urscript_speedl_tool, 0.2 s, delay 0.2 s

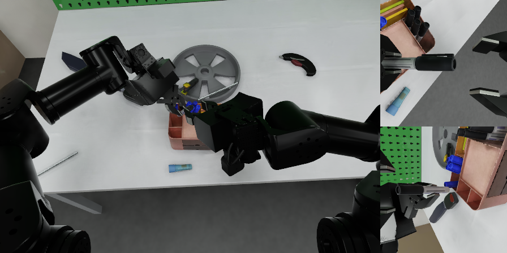R -7 578 347, -49 53 69, -85 -13 -51, 45. L -59 665 400, 55 69 -46, -66 3 -75, 14. Camera 857, -4 89 46, 100 4 0

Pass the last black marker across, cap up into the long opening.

speedl(in_tool([0.000, -0.001, 0.018, 0.00, 0.00, 0.00]), a=5) # right
rq_move(147) # right
speedl(in_tool([0.003, 0.001, 0.000, 0.00, 0.00, 0.00]), a=5) # left
rq_move(255) # left
